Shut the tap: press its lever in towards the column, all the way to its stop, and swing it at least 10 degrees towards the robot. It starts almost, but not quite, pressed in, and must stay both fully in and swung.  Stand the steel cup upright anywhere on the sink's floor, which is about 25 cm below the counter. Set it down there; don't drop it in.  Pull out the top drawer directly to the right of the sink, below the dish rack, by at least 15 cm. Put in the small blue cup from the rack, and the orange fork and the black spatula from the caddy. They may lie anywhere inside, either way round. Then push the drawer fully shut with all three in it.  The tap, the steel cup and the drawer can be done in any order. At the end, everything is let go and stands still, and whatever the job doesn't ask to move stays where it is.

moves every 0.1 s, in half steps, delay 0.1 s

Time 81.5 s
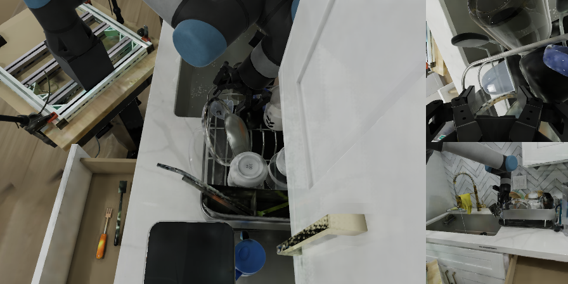C563 R508648355456589504583543464060

R491514502
R491512502
R492510498498502501500
R493510496493504502500
R491510495489504501500
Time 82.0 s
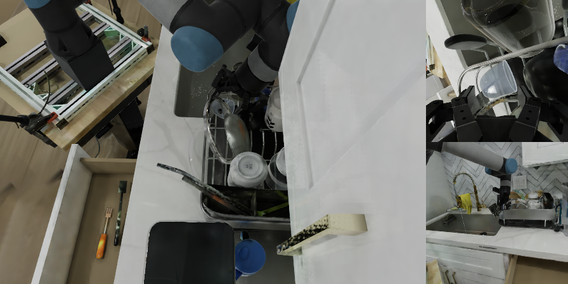C563 R507651356456590504583543463060

R490512497487504501500
R490512497487504501500
R493512496489504503500
R492508498493502502500
R494508500
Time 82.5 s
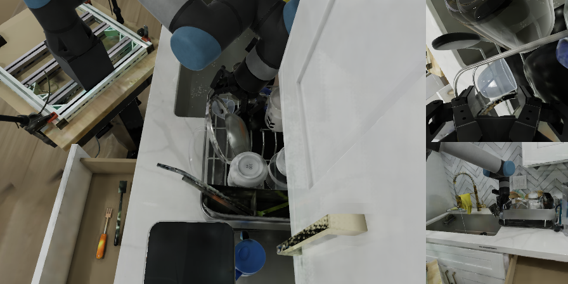C563 R506653354455589497581539456060

R494506500
R496506501
R496506501
R496506501
R496506501
R496506501
R496506501
R496506501
R496506501
R496506501
R496506501
R496506501502500501460
R496504501502500501460
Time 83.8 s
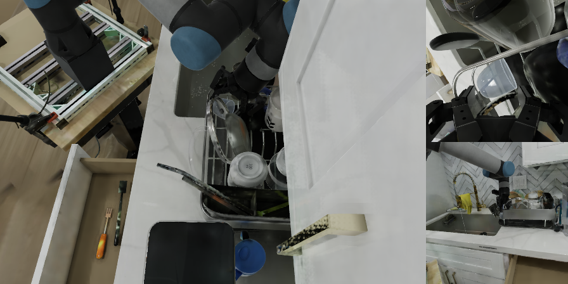C563 R506653354455589496581539456059

R496506501502500501460
R496506501499500502460
R496506501499500502460
R494506500499500502460
R496506501
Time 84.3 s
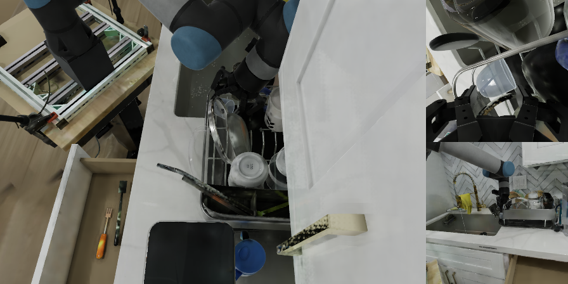C563 R506653354455589496581539456055

R496504501
R496506501
R496506501
R496504501
R496504501
R496506501
R496504501
R496504501
R496506501
R496504501
R496504501
R496506501
R496504501
R496504501
R496506501
R496504501
R498498501
R499492502
R499486502
R499482502
R499478502
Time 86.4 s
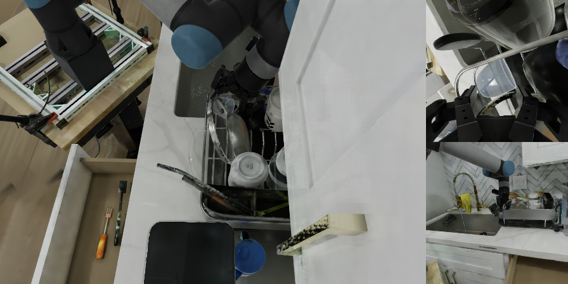C563 R506652354454589496581540456055

R499472498
R499468498
R499464496
R500462500
R501462502
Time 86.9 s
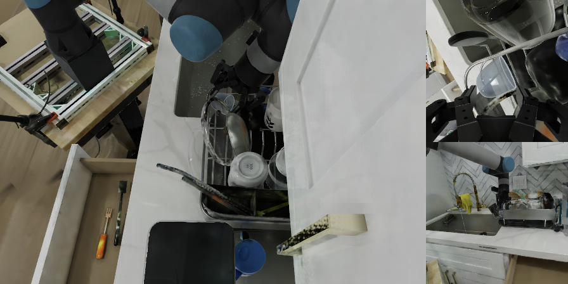C563 R506648355454589497581540456055

R500460506
R502458509
R500452506
R499450504
R498436501
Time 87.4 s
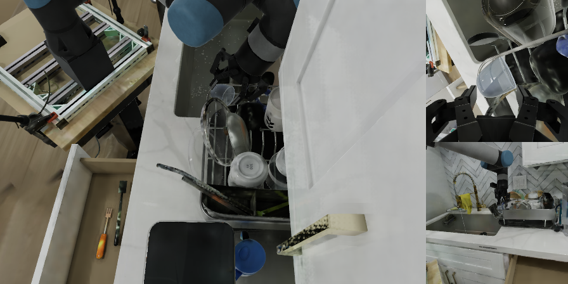C563 R506639356454589497580540456055

R498426499
R501428498
R501438498
R500462500
R500478500
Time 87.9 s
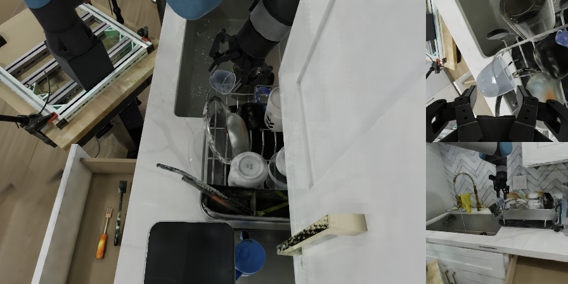C563 R506627356454589497580540456055

R500490500
R501492498
R501492498
R500494500
R500496500
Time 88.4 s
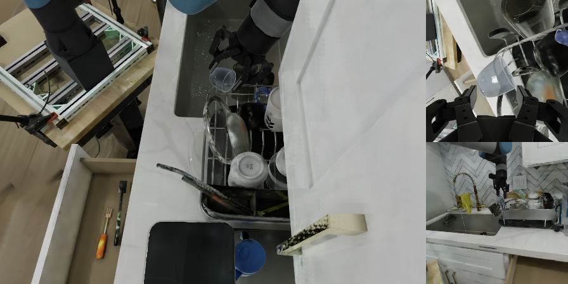C563 R506625356454589496581540456055

hold
hold
hold
R479490502501498496490
R457478507502496494490
R423466508505492491490
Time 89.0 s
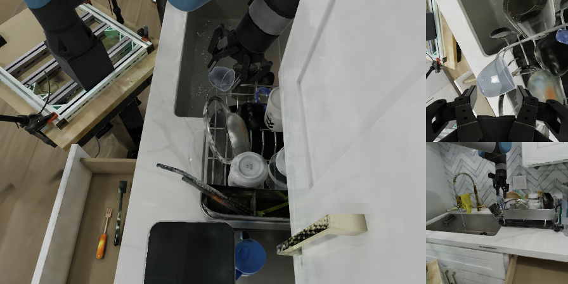C563 R505625356455589496581539456055

R405464507505490489490
R391480490506486485490
R389498475505486483490
R384522455505484481490
R380530446505484481490
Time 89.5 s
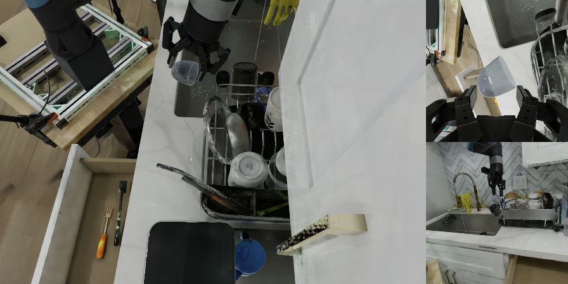C563 R482619355466594495589531466055

R378538439508482479490
R378538439508482479490
R377538441508482479490
R377536443505482481490
R379542443505482481490
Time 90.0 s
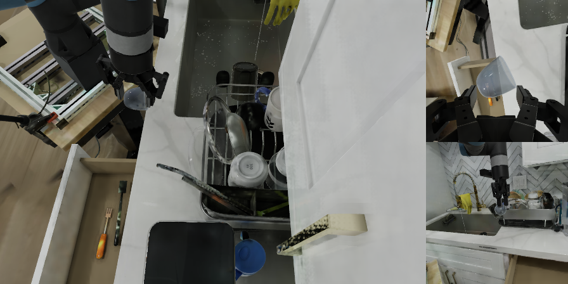C563 R454627341482598496597517481055

R379546442505482481490
R389564444507484481490
R396578448507486483490
R412602457505490489490
R425616463505494491490
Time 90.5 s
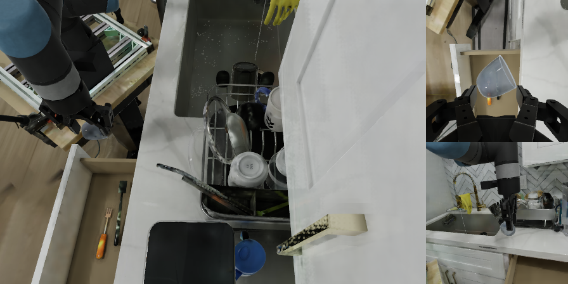C563 R429640328497600499600503494055

R445630472504496495490
R456636478
R466642482
R467644483
R476646489
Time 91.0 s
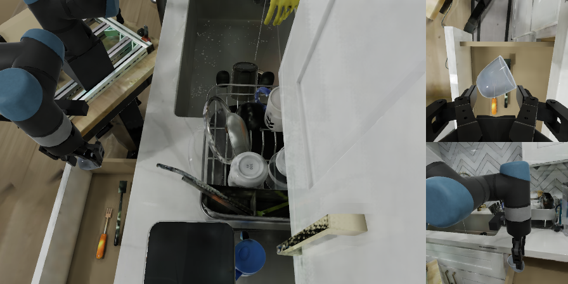C563 R418669321500600499600500497055

R483646495
R491644502
R495642505
R498620506
R498602508
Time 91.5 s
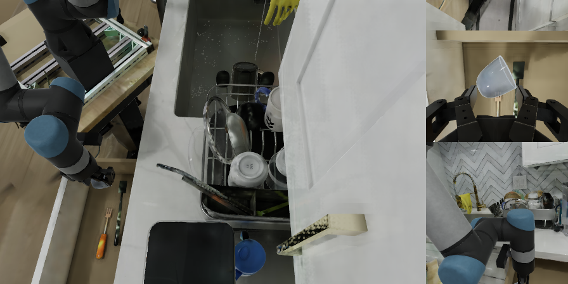C563 R415700319500600499600500497055

R498570506
R498556506
R498528501
R497516503
R498504501
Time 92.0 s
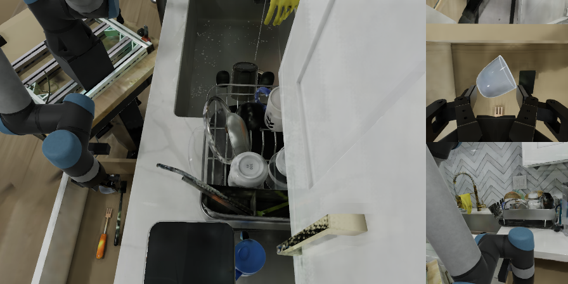C563 R415713320500600500600500497055

R499504502
R499504502
R499504504
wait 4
R500500500500500500514
R500500500500500500512
R500474500500500500512
R500450500500500500506
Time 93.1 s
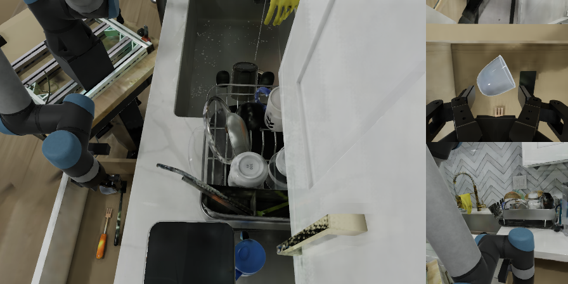C563 R415713320500600500600500497063

R500436500
R500440500
R500462500
R501482498
hold
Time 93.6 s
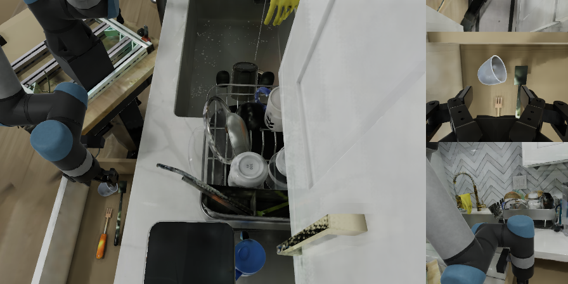C563 R415702320500600500600500497066

hold
R496472499500500500460
R494446500500500500460
R487410501500500500460
R485394500498500499460
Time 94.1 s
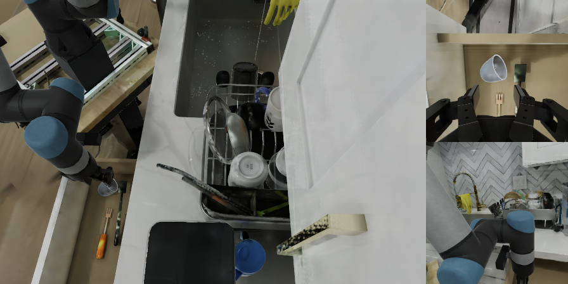C563 R414696320500600501600500497041

R463396500498500499467
R444410499498500499478
R415444501501500498492
R402464500
R394486502499500496500
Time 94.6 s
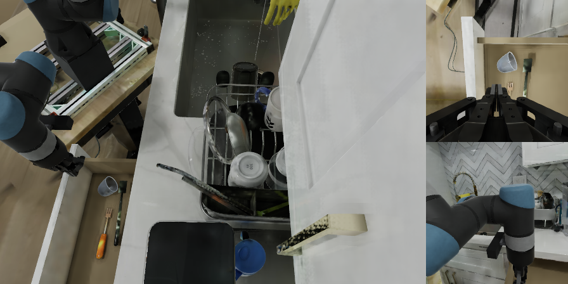C563 R402678320501600500600499497001

R396490500
R415516501
R434536500501500498499
R466564503
R485576502
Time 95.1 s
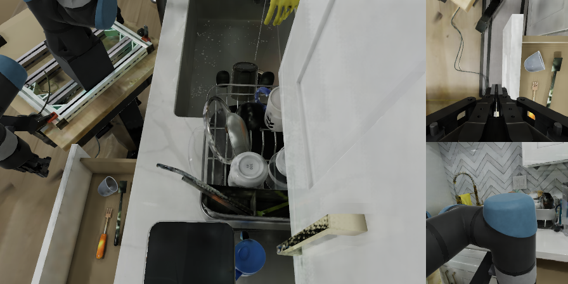C563 R383679320503600500600497497001

R504572501
R508558500501500498499
R527530501500500494499
R546514500499500489499
R573502499499500481499
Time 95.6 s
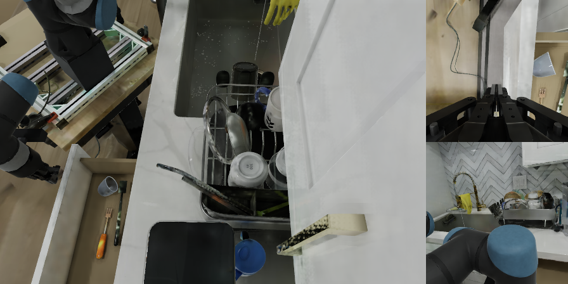C563 R384693320506600500600494496001

R588500497499500475499
R606502498500500463499
R613502496498500456499
R623506497498500448499
R630506497498498441499
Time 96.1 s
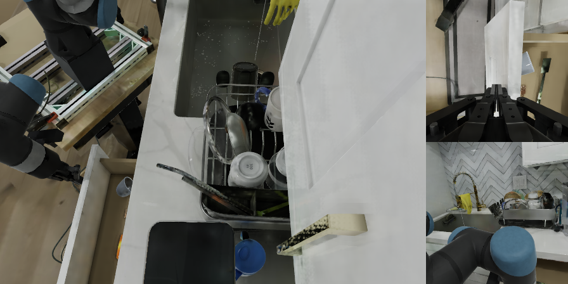C563 R405694319531595499595469496001

R634508498499498437499
R632506497497498435499
R621506496498500441499
R611506496499500446499
R586506497498500462499
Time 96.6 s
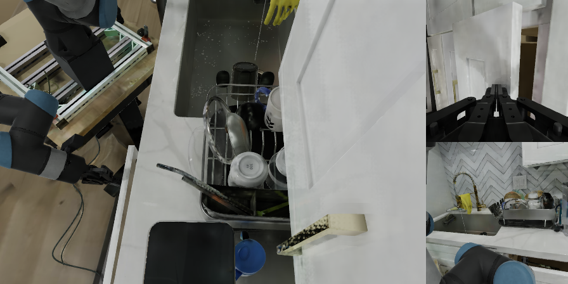C563 R433695318572569497569428497001

R565504497499498475499
R534502499499498489499
R515500500
hold
hold
